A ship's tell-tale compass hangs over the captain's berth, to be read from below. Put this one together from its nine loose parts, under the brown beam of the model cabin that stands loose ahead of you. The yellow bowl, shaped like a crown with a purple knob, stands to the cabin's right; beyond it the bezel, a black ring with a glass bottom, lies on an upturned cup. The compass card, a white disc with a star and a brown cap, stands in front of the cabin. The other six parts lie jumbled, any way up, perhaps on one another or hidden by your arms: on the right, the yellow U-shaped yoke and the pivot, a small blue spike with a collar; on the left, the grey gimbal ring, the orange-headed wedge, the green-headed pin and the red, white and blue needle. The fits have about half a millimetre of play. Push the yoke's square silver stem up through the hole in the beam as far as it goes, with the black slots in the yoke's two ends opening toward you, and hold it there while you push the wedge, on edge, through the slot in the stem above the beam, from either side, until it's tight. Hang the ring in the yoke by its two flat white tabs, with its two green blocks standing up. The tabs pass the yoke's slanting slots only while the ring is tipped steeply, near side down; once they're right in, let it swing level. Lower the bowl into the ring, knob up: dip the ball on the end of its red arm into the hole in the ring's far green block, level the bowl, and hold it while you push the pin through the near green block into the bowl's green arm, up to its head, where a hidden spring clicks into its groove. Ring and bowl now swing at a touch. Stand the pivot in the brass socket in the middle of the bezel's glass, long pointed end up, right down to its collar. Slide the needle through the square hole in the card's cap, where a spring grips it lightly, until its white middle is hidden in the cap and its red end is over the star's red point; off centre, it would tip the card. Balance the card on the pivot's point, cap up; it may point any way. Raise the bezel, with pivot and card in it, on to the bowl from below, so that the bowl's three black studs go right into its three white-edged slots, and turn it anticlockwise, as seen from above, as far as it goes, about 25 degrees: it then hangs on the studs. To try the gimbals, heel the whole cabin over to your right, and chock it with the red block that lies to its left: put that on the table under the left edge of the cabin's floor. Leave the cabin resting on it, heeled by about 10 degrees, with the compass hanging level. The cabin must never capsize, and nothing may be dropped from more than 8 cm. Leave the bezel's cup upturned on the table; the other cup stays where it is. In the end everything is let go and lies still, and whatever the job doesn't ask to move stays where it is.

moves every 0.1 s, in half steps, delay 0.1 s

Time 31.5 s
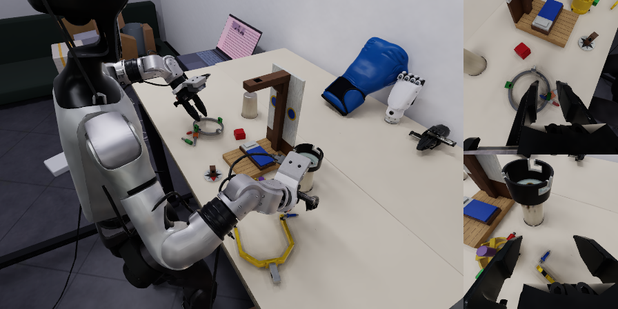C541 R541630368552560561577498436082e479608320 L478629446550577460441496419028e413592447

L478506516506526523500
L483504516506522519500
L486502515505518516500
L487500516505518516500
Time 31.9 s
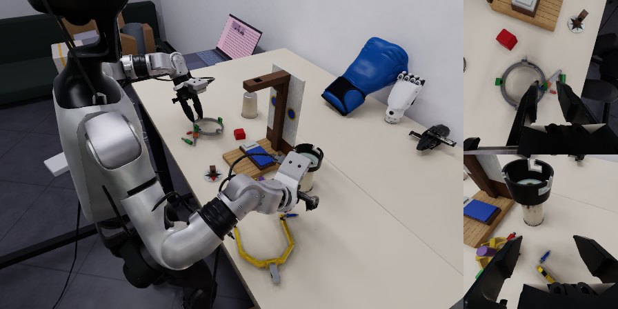C541 R541630368552560561577498436082e479608320 L474631446534583455432489428028e417589449

L487498516505518516500
L492496516507514513500e520472510
L498494513506508505500e512476508
L502494505
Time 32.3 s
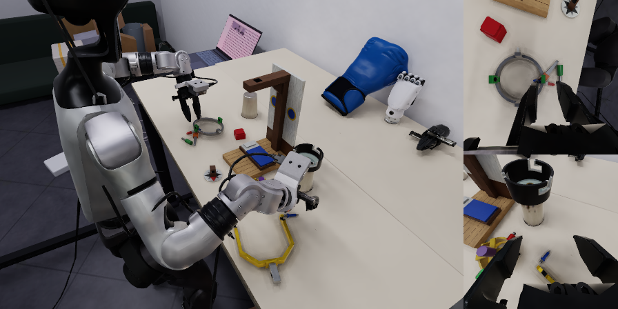C541 R541630368552560561577498436082e479608320 L471632448520587455426484435028e420587450

L507492504
L510488507
L510488507
L509490505
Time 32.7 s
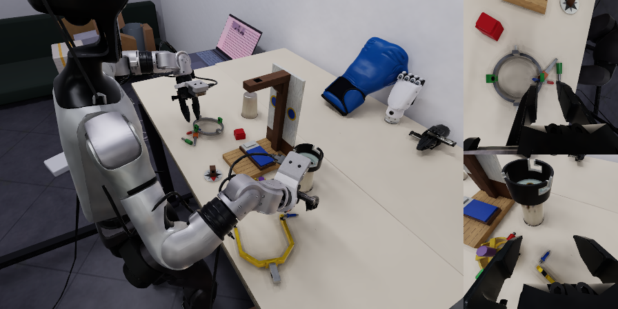C541 R541630368552560561577498436082e479608320 L471633448519587455425483436028e420585450

L505492503
L505494503
L504496502
hold
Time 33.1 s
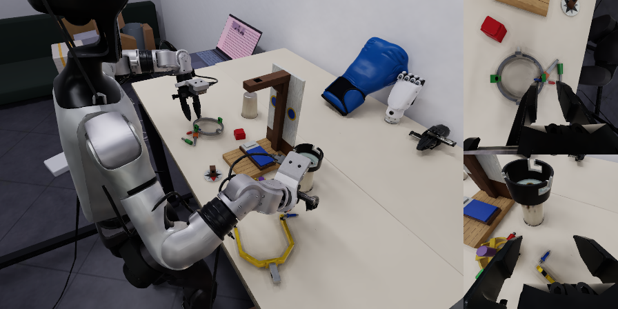C541 R541630368552560561577498436082e479608320 L472632449520587455425484436028e421585450

hold
hold
L503518495
L505538489498498499500
L505550489
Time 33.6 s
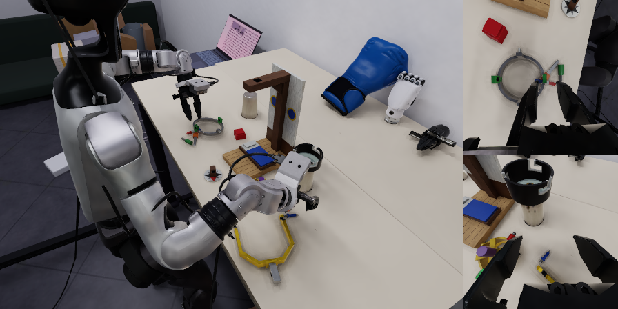C541 R541630368552560561577498436082e479608320 L473632448522587455425485435028e421586450

L497556489
L492540494
L489532495
L489528495
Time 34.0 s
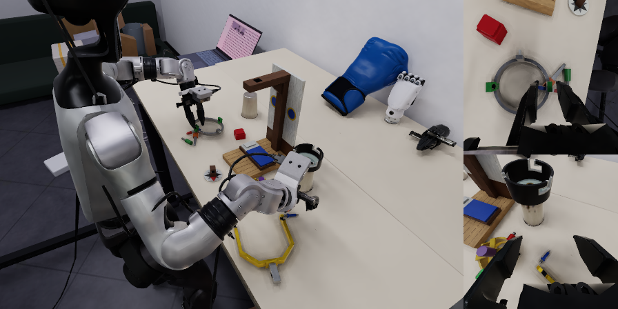C541 R541630368552560561577498436082e479608320 L475638447523586455426486435028e422589449

L488526494e497498501
L487520495e497496501
L488512492498502504471
L498504495500502500471
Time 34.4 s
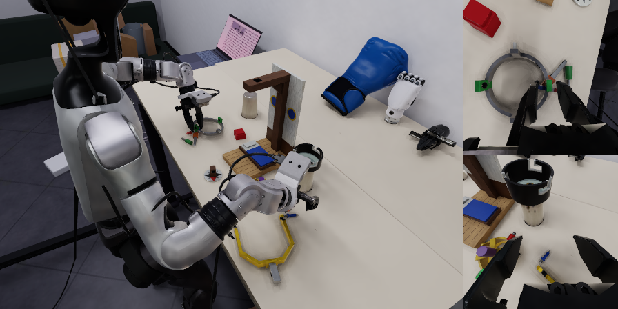C541 R541630368552560561577498436082e479608320 L474641447522587455426485434014e422589449

L497504496500502500486
L497504496499502502493
L497504496499502502492
L496504498499500502492
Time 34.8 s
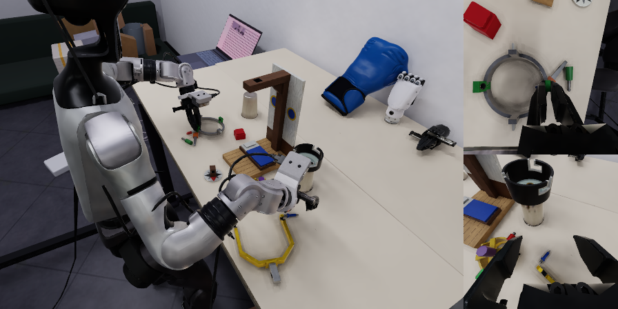C541 R541630368552560561577498436082e479608320 L474641446522587455426485435008e422589449

L496490498
L498478499
L499466497
L504460500
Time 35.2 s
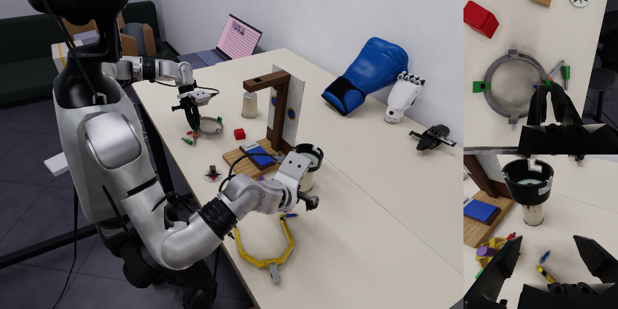C541 R541630368552560561577498436082e479608320 L473640446520587455426483435008e422588449

L509468500
L509480500
L506488501
L507490504
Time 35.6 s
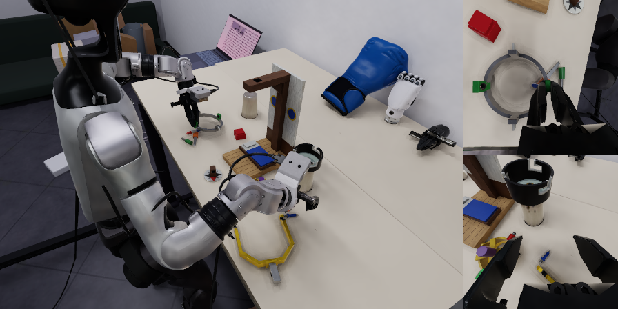C541 R541630368552560561577498436082e479608320 L473636446520587454426483435008e421586450

L507490504
L507492504
L505494503
L503496504
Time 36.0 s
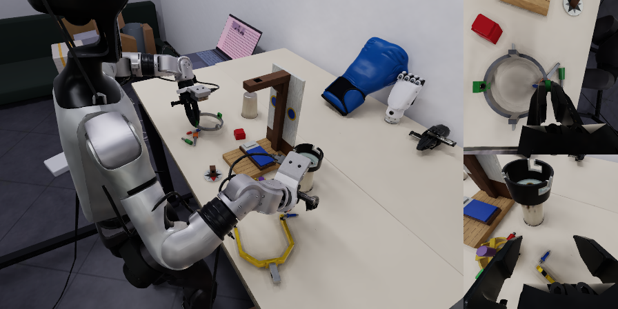C541 R541630368552560561577498436082e479608320 L473636446521587454426484435008e421586450

L501496503
L501498503
hold
hold
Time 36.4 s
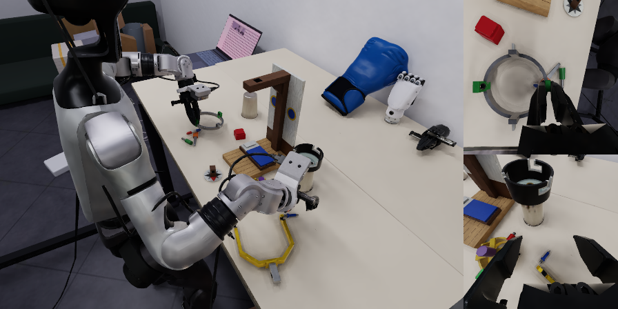C541 R541630368552560561577498436082e479608320 L473635446521587455426484435008e421586450

hold
hold
L504504513504488497492
L508506529506474492492
L507510539507464490492
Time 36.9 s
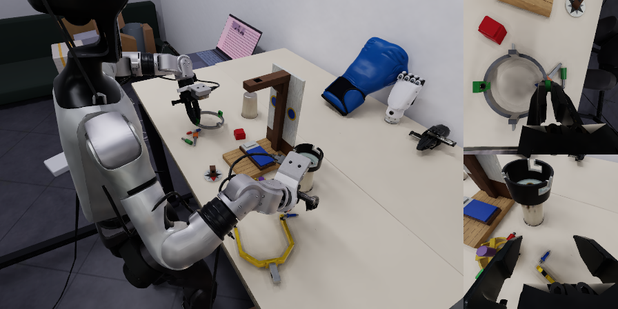C541 R541630368552560561577498436082e479608320 L474635448524587457428487432008e421586450

L500514540506462492492
L501514541506462492492
L503514542506462492492
L501516541505462494492
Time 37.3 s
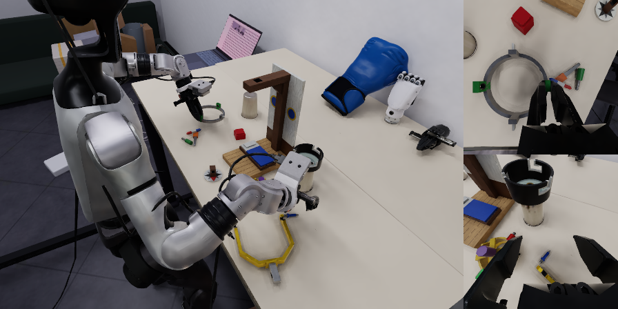C541 R541630368552560561577498436082e479608320 L476636455539586468444495418008e418587450

L501520538505464494492
L495534522501476498492
L493546510499488502492
L490544502
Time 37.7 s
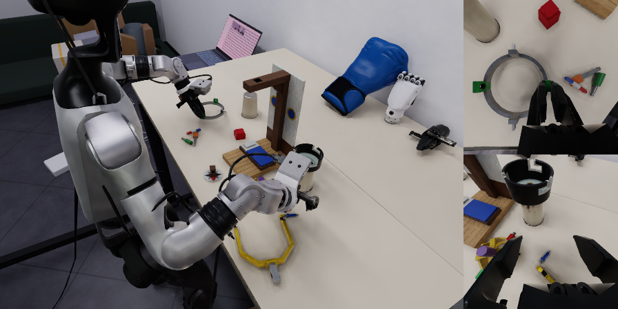C541 R541630368552560561577498436082e479608320 L478638461548585478459500409008e417589449

L487540500
L485530499
L485522499
L485518499500500504516
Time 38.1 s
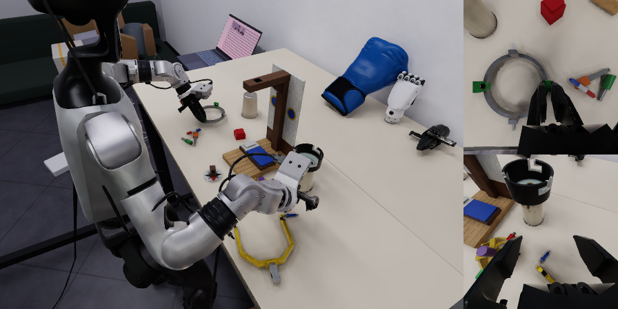C541 R541630368552560561577498436082e479608320 L478642461549585478460500408008e418591448

L486516497500500504516
L486516497500500504512
L486516497
L490512497
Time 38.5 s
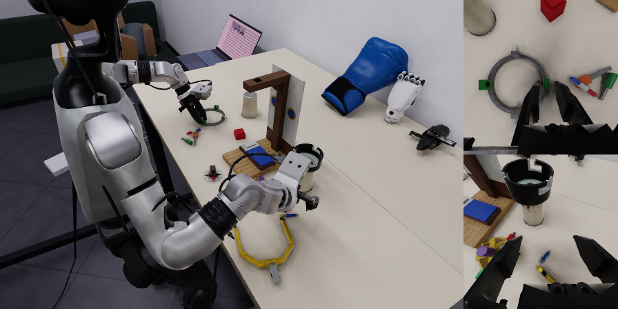C541 R541630368552560561577498436082e479608320 L477643461548585479460499408022e418591448

L495508497
L496506498
L494486499
L490468502
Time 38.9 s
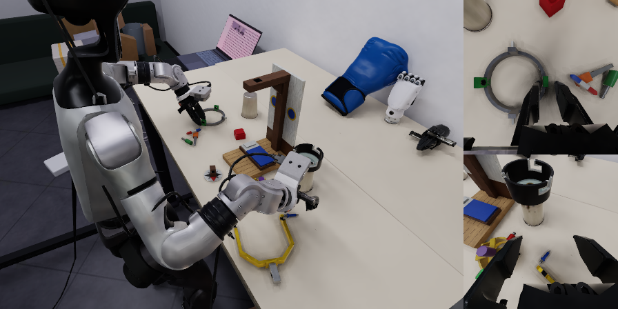C541 R541630368552560561577498436082e479608320 L477644461547586479459500409022e417590448

L487454503
L489448503
L495464502
L498480499
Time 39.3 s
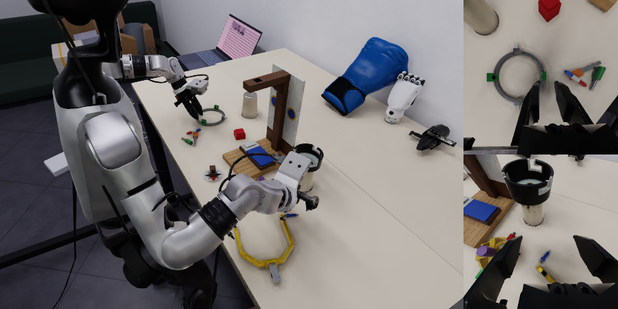C541 R541630368552560561577498436082e479608320 L474637462546586479459500409022e415587449

L502492501
L501492503
L500494504
L500494504
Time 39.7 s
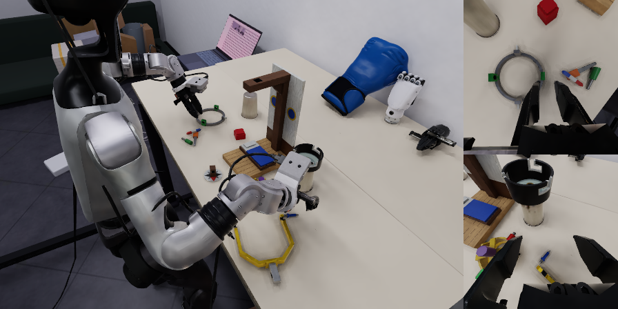C541 R541630368552560561577498436082e479608320 L474636461547586479459500409022e415587449

L500496504
hold
hold
hold
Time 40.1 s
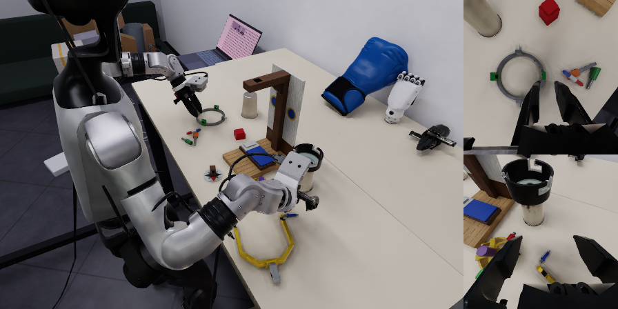C541 R541630368552560561577498436082e479608320 L474636462547586479460499408022e415586449

hold
L500490491510512507493
L498482481520522514493
L499480475528530519500
L499482475530532520500
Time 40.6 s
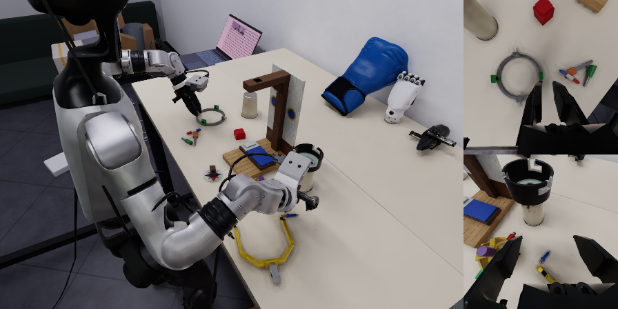C541 R541630368552560561577498436082e479608320 L474633459540590481451504413016e416584450

L499486475532532521500
L497488476532532521500
L496492478532532521500
L497492480533532519500
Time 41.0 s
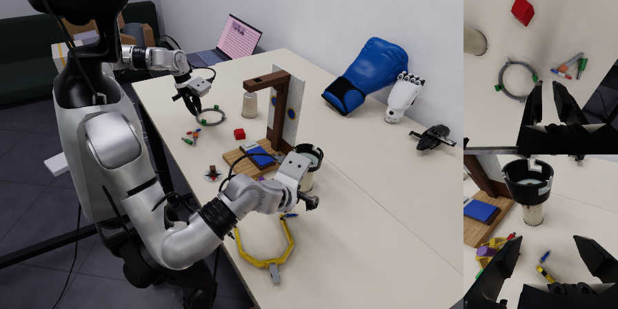C541 R541630368552560561577498436082e479608320 L474631455528596489436510423016e419581451

L498494481533532519500
L498496477531532518500
L498500477531532518500
L498500477531534518500
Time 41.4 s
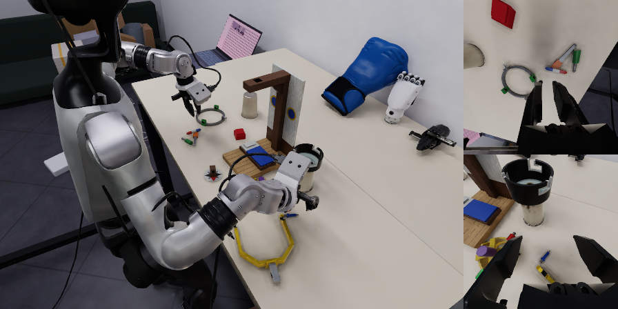C541 R541630368552560561577498436082e479608320 L473629451514599504420514441016e425578451

L500502478533534519500
L502504479533532519500
L501506480533532519500
L498508481533532519500
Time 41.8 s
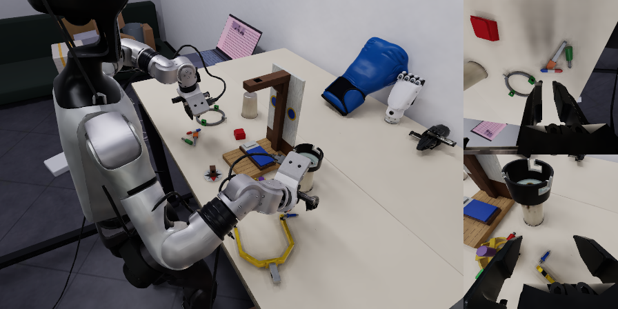C541 R541630368552560561577498436082e479608320 L473629447506598517410513458016e432577451

L501508480534534517500
L501510480532534516500
L500510482532532516500e568478472
L500510487528528515500e566478468
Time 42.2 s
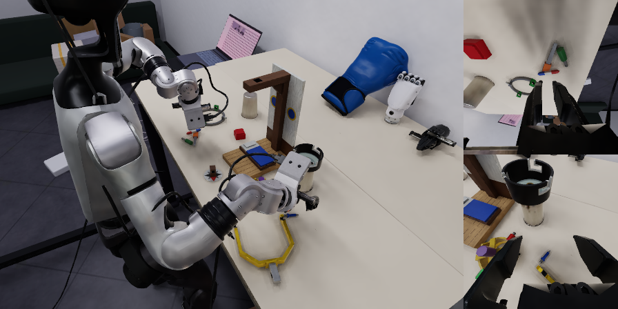C541 R541630368552560561577498436082e479608320 L473631442500594534403508478016e442576448

L496510491522520514500
L491514495519516512500
L501508494518516509500
L505506494519518507500
